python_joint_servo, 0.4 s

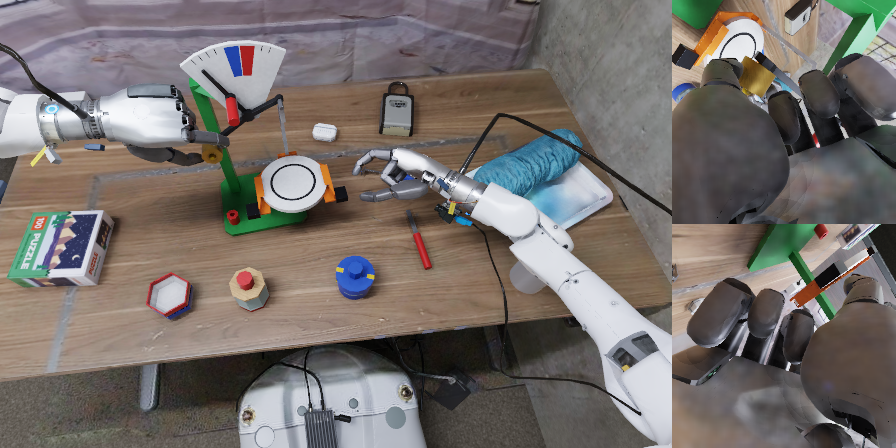R joints -41 -45 -29 -73 13 38 24, 546 -115 153, -9 90 -42, -99 -10 -1, 46, tips -48 -137 237, -46 -193 238, -14 -136 142, 7 -136 145, 23 -142 130. L joints -10 56 61 -71 89 -63 59, 569 151 270, 35 -42 -84, 12 -86 49, 33, tips -37 143 231, -37 187 232, -12 139 144, 10 141 147, 28 145 133. Camera 98 -4 788, 50 -7 -86, -13 -99 0
right.servo_j([-0.717, -0.781, -0.514, -1.266, 0.227, 0.671, 0.415])
right.gripper.move(0.046)
right.move_thumb(-0.048, -0.137, 0.237)
right.move_index(-0.046, -0.193, 0.238)
right.move_middle(-0.014, -0.136, 0.142)
right.move_ring(0.007, -0.136, 0.145)
right.move_little(0.023, -0.142, 0.130)
left.servo_j([-0.178, 0.982, 1.060, -1.235, 1.549, -1.105, 1.026])
left.gripper.move(0.033)
left.move_thumb(-0.037, 0.143, 0.231)
left.move_index(-0.037, 0.187, 0.232)
left.move_middle(-0.012, 0.139, 0.144)
left.move_ring(0.010, 0.141, 0.147)
left.move_little(0.028, 0.145, 0.133)

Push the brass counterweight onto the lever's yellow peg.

right.gripper.move(0.047)
right.move_index(-0.046, -0.192, 0.238)
left.servo_j([-0.174, 0.981, 1.060, -1.230, 1.552, -1.100, 1.038])
left.gripper.move(0.029)
left.move_thumb(-0.037, 0.144, 0.231)
left.move_index(-0.037, 0.186, 0.232)
